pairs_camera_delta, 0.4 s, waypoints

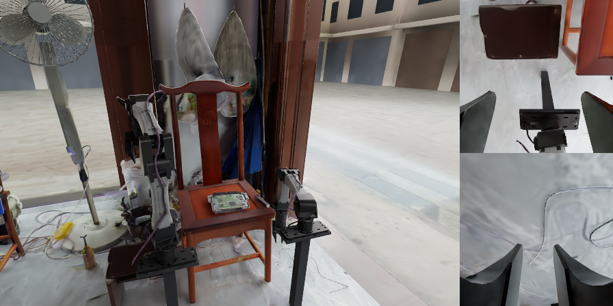R 298 535 1515, 2 89 45, 99 5 -13, 31. L -343 20 1015, -13 69 71, 95 -11 28, 87. Camera 1094, 0 -94 -34

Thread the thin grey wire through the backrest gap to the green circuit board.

R: position x=+5 y=+50 z=+3 rotation rx=-0.2 ry=-0.9 rz=+0.1 grip=-1
